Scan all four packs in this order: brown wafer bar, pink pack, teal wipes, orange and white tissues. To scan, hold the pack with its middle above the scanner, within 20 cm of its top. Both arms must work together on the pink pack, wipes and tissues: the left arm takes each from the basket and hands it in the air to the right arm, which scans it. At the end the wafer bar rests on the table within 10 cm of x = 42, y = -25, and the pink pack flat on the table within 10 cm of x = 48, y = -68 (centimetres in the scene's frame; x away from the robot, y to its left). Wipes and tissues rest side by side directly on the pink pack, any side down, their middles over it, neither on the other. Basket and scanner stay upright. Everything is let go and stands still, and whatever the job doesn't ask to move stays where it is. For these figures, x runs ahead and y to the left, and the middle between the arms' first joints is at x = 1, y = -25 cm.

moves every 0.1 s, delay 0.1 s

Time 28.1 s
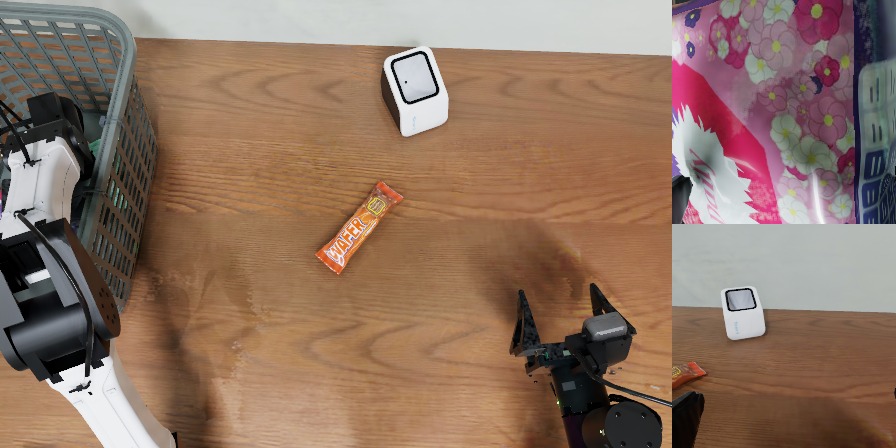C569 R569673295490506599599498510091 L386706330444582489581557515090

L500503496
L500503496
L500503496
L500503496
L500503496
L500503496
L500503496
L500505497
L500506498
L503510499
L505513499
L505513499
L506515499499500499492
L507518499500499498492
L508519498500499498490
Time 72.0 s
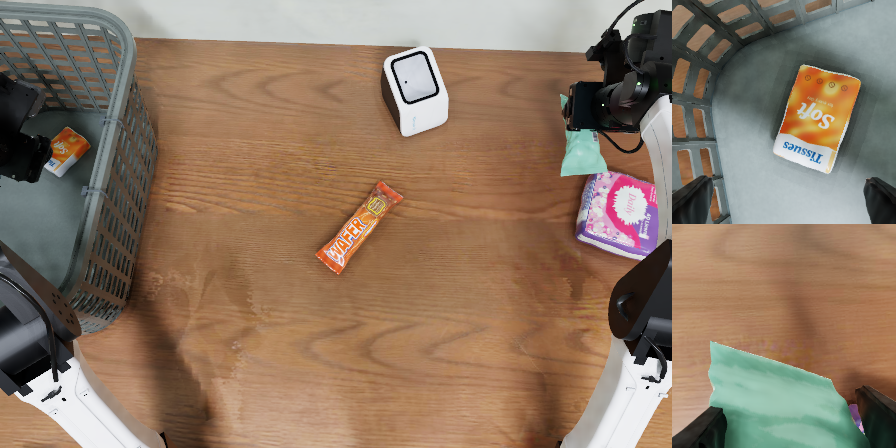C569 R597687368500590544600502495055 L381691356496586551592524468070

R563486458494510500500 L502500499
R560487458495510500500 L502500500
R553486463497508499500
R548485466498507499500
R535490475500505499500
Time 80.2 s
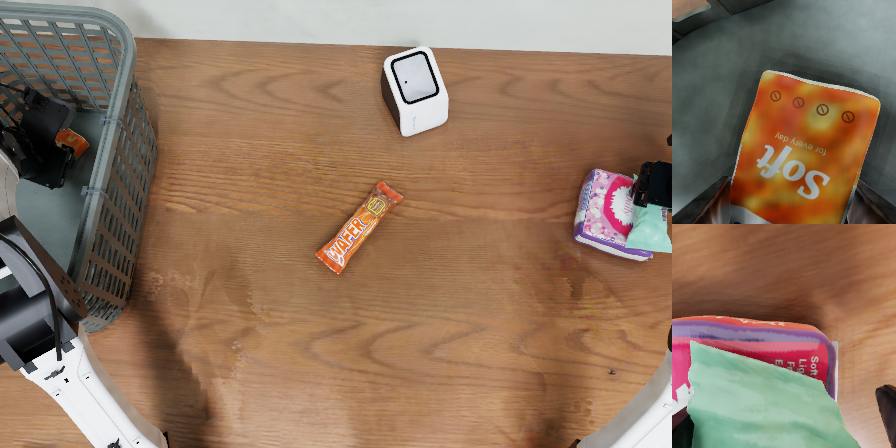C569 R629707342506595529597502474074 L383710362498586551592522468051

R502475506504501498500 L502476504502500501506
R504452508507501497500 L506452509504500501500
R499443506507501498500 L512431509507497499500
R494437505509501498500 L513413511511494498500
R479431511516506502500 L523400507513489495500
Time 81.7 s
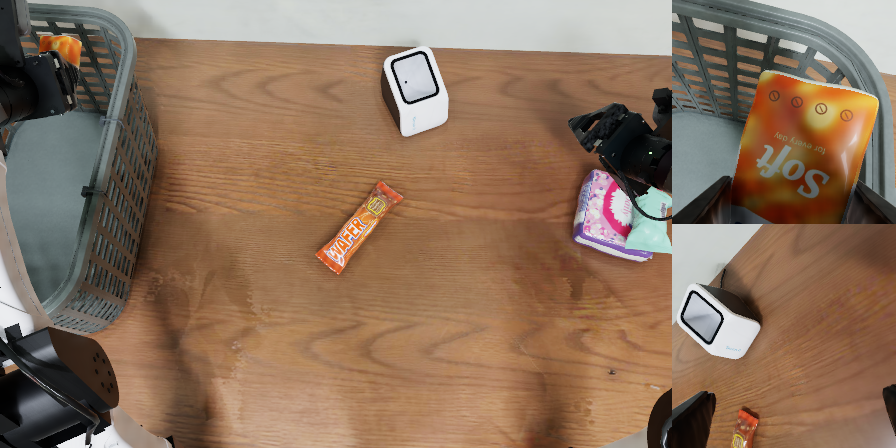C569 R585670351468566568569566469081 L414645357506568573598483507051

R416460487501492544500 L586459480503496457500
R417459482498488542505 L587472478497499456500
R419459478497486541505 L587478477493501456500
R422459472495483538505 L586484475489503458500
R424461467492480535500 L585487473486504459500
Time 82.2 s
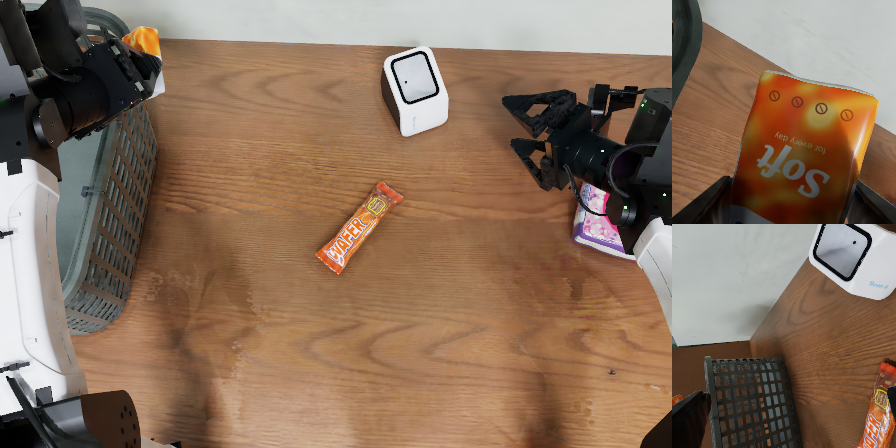C569 R554657349434535567532593483085 L446637351535561571579440513051

R429469468488478531500 L582490471484505461500
R433477469486477527500 L580491469481506462500
R442475472487479522500 L577492467479507465500
R449475475489480518500 L575492466478508466500
R459484486490486513500 L566496470477508470500
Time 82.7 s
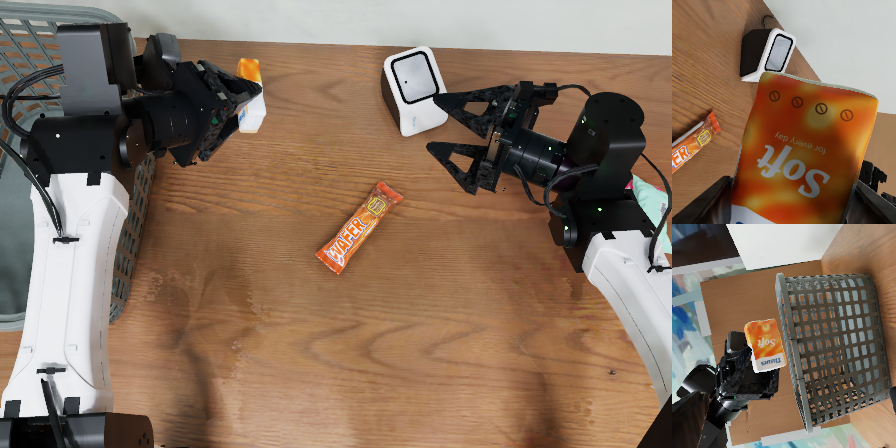C569 R526644340411509545503599485087 L476642343565556552548417529050

R465492494490491509500 L559501473476507474500
R475502500491495505500 L548497477480507478500
R483504502493497503500 L541497480482506482500
R491499503497499502500 L527497485486504487500
R494495503 L517496489490503490500
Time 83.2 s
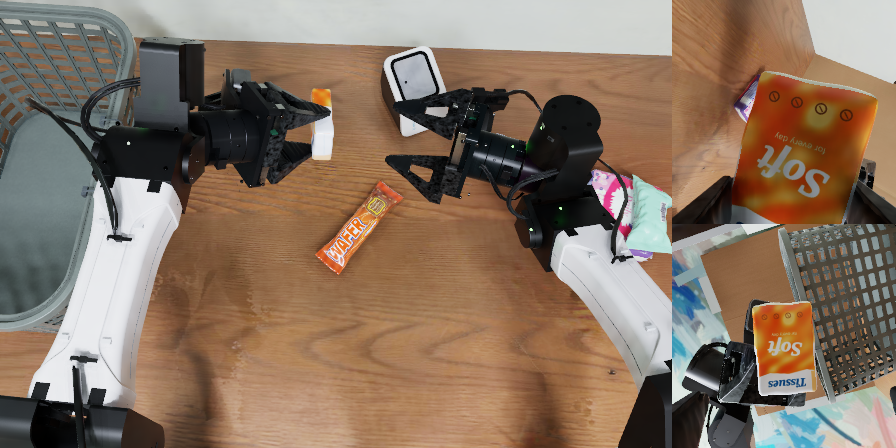C569 R516645338406506534496596473087 L496644336582547534529416546050

R495493503 L509496492494502493500
R495493503 L507495493497502495500
R495493503 L506495494498502497500
R496493503 L505495494499502497500
R496493503 L505495494499503497500
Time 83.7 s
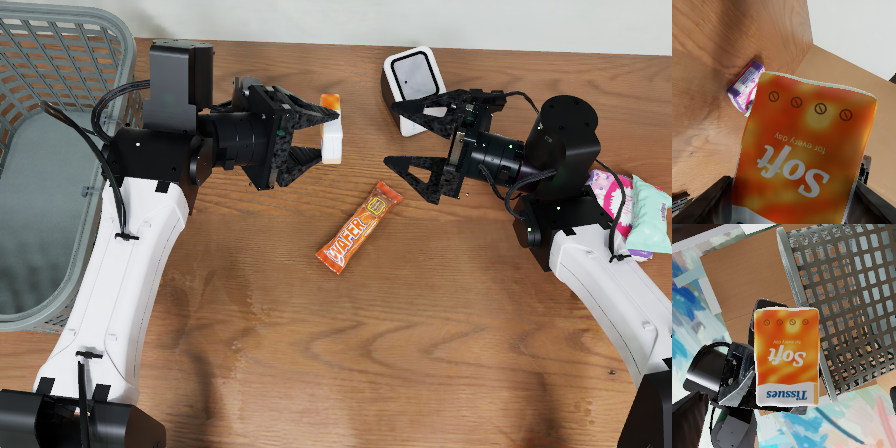C569 R515646338406506534496596472087 L497644335584545531525418551050

R497493503 L505495494499503497500
R497493503 L505495494499502497500
R497493503 L505494494499502498500
R498494502 L505494494499502498500
R499496501 L505494494500502498500
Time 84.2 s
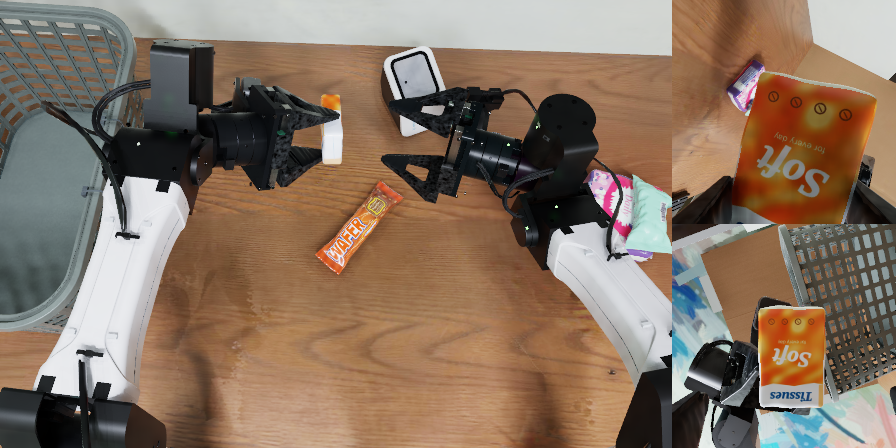C569 R514645338406505534495596473087 L497645335584545531525418552050

R499498501 L505494494500502498500
R500498501 L505494494499502498500
R500498501 L505494494499502498500
R500498501 L505494494499502498500
R500498501 L505494494500502498500
R500498501 L505494494500502498500
R500498501 L504494494500502498500
L504494494500502498500
L504494494500502498500
L504494495500502498500
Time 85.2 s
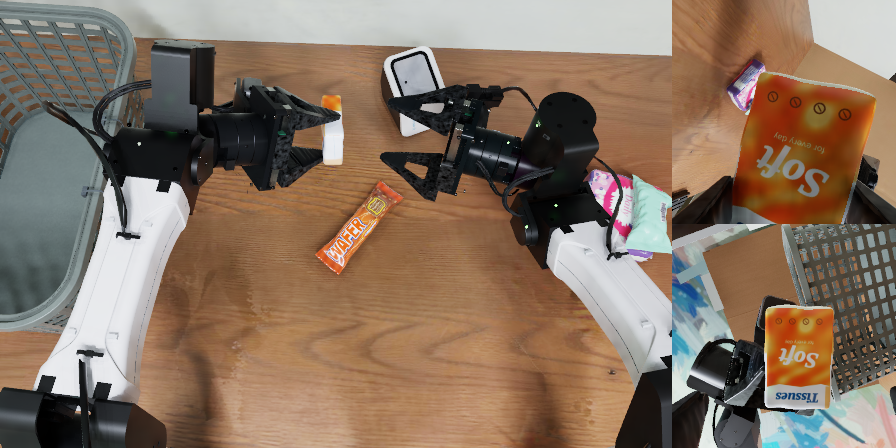C569 R514644338406504534495596473087 L498645335584545530525418552050

L504494495
L504494495
L504494495
L504494495
L503494495
R491503504 L501497498500501499504
R481506508499500501500 L499501501500500501500
R473509511 L499500502
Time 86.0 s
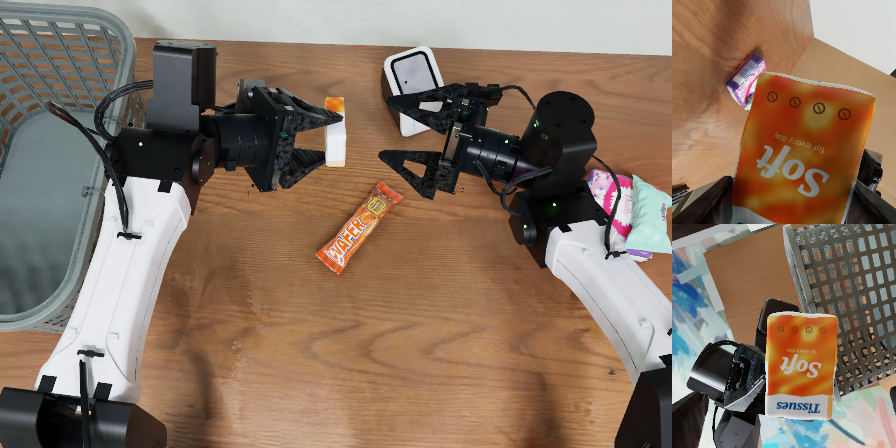C569 R513644339406504533495597475087 L498644334585544529525418552050

R471511512 L499500502
R473508513 L499499503
R475504513 L499499503
R480502511 L499499503
R485503509 L499499503
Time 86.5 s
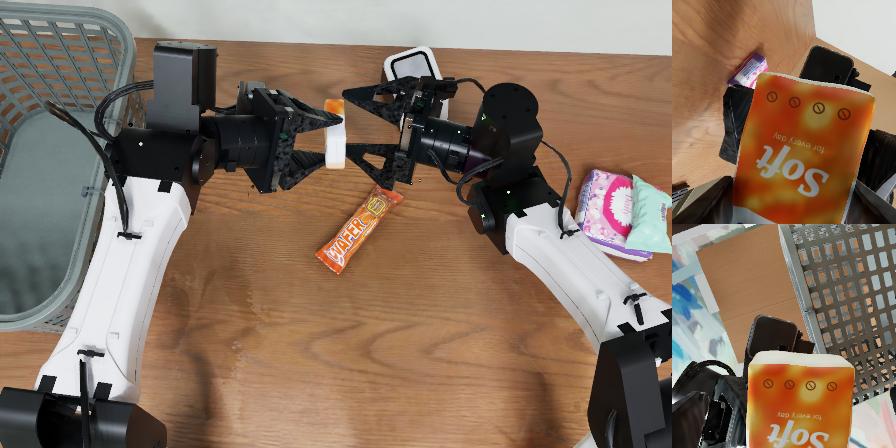C569 R500646343405504532495596473087 L498645334585544528525419553049

R493503506 L499499503
R498503504 L499499503
R500503503499500500500 L499498503
R500503502 L499498503
R500504501499500500494 L499497502
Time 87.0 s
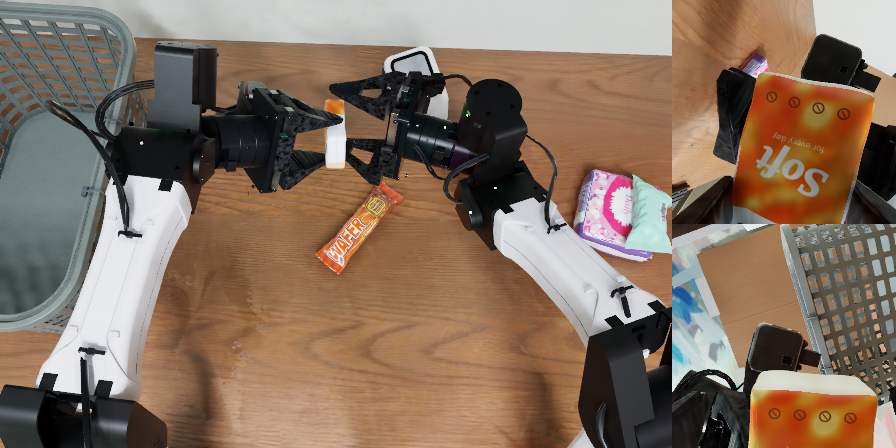C569 R497646344406504533494596473087 L498645334585544528525419553049

R500504500499500500494 L499498502
R500504500499500500489 L499498502
R501504500499500500489 L499498502
R500505500499499500489 L499498502
R500505500499499499489 L499498502
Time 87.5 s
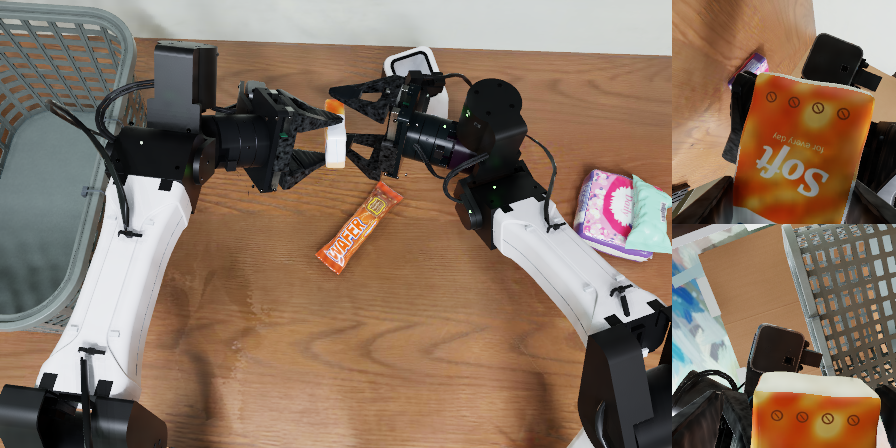C569 R497646345406503533494596474071 L498645334585544528525419553049

R500506500499499499489 L499498502
R501505500499500499489 L499499501
R501504500499500499489
R501504500499500499489
R501504500499499500489
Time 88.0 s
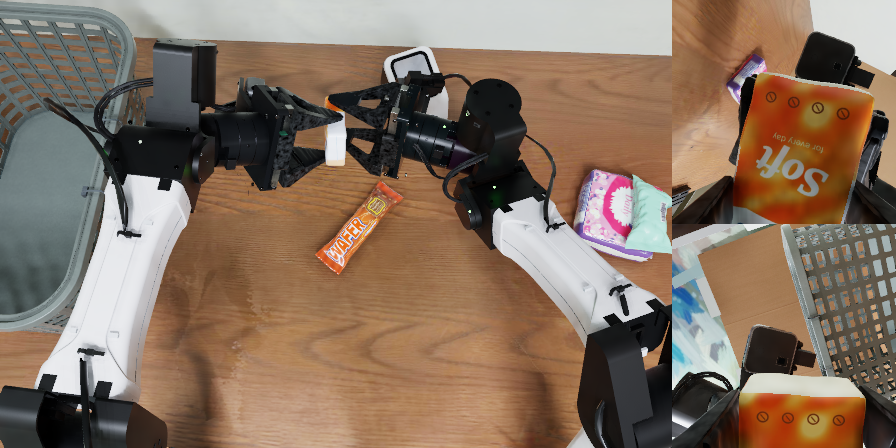C569 R497646345406504533494596473051 L498644335585544529525418551049

R501503500499500500489 L499502500
R501502500500500500489 L499502500
R501502500500500500489 L499502500
R501502500500500500494 L499502500
R501502500500500500494 L499502500
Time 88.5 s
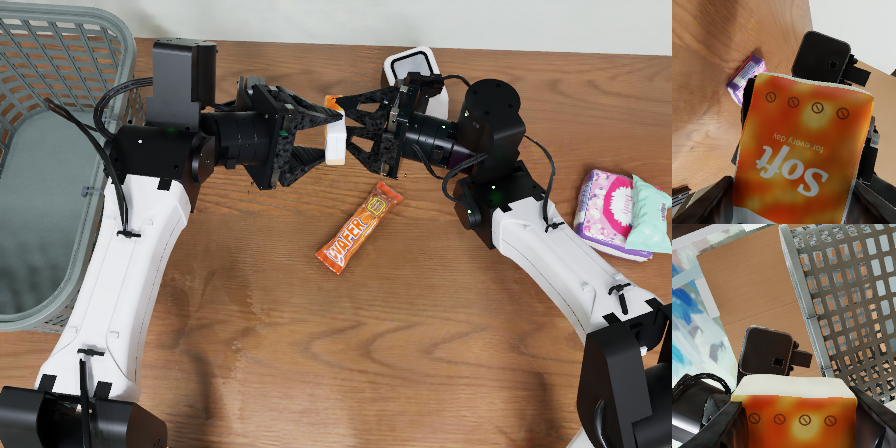C569 R497647345406504533494596472044 L498644335585544529525418551049

R501502500500500500494 L499502500
R501502500500500500504 L500502500
R501502500
R501502500 L500502500
R501502500
R501502499
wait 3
R501502499
R501501499
R501501500
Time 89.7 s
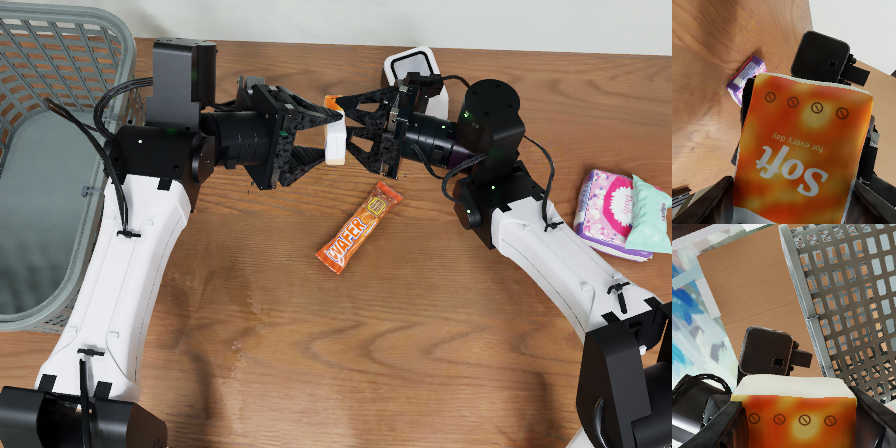C569 R497647345406504533494596472044 L498644335585544529526418551049

hold
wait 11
L500501500500499499530
L500501500500499499530
L500500499501500500516
L500495499503501500500
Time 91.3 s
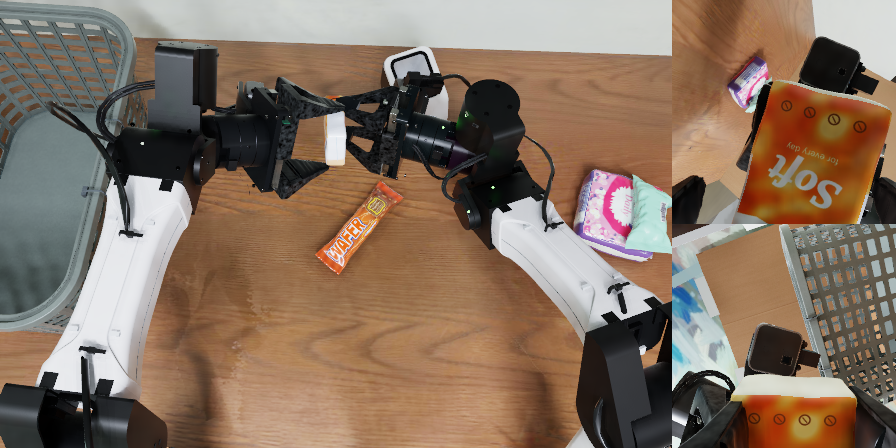C569 R497647345406504533494596474044 L498646335584545529524419554078

L500494499504502500500
L500494499504502500500
L495491497504502500500
L489488494504502500500
L481482491505502500500
R500498501 L474475491508502500500
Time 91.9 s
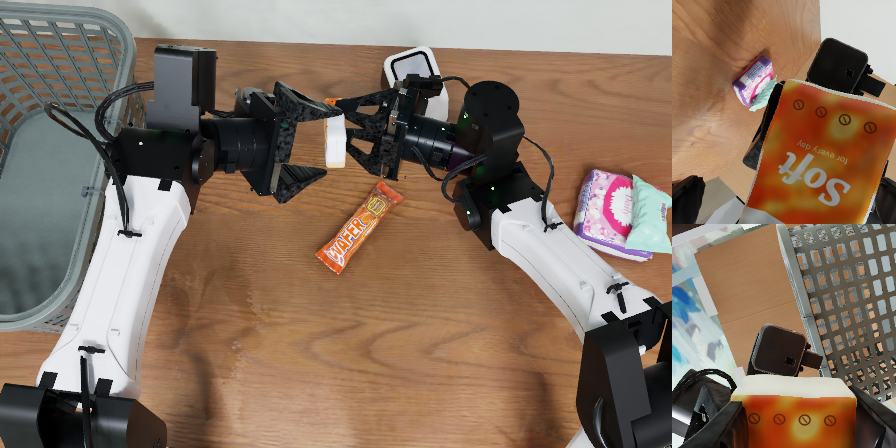C569 R497648344405504532495596473044 L497647334584547527524423559078

R503500509503503498500 L475469492511503500500
R505502516506505495500 L480468493513504500500
R509505531513510489500 L488465495515505499500
R512504545521513485500 L491467495515505498500
R518507557528516479500 L495471496513505498500
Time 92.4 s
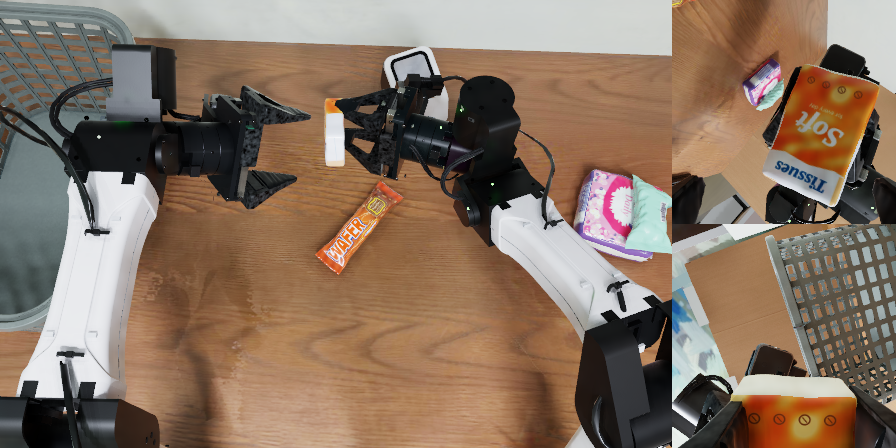C569 R498650347407510536500596474044 L488646331583549527524425562078

R523511563532517474500 L498473496512505498500
R525512564533516470500 L500473498513505498500
R526510563534515468500 L500475498512504498500
R527509560533513465500 L499476498511504498500
R528510557532512463500 L499476498511503499500
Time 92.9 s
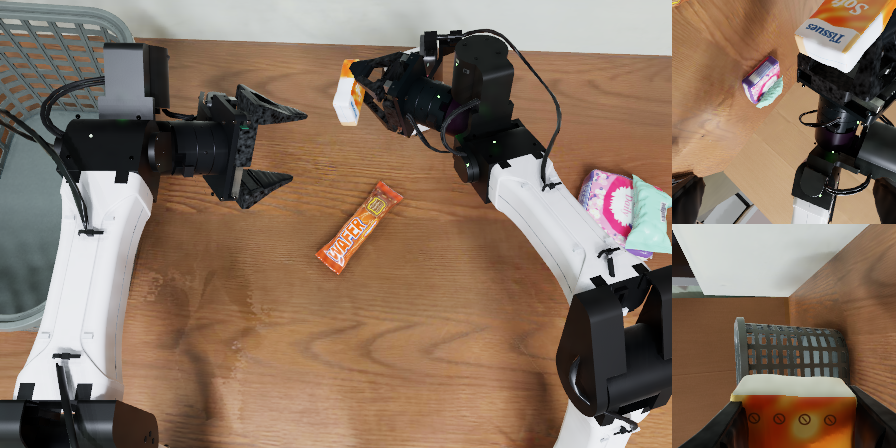C569 R505657368421526556530595499044 L487645331583548527525424560078

R530511554530510461500 L499476498511503499500
R531511553528509460500 L499477499511503499500
R533512550526508459500 L499477499511503499500
R534511548524507458500 L499477499511503499500
R534511544522505458500 L499477499511503499500
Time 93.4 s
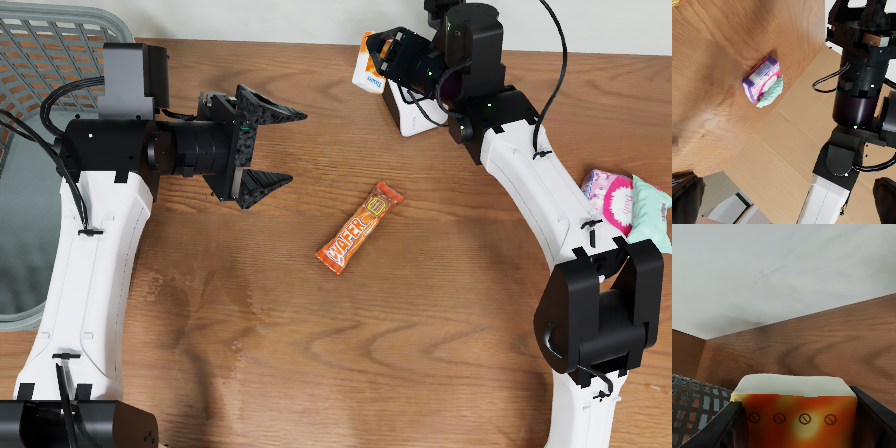C569 R514663385442540571570569519044 L487644331583548527525424560078

R533510542520504458500 L499477499511503499500
R531509537517504461500 L500480498509503498500
R530509532515503464500 L500485497507502499500
R526507526512503469500 L501488497505502499500
R523506522509502474500 L500491497504501499500
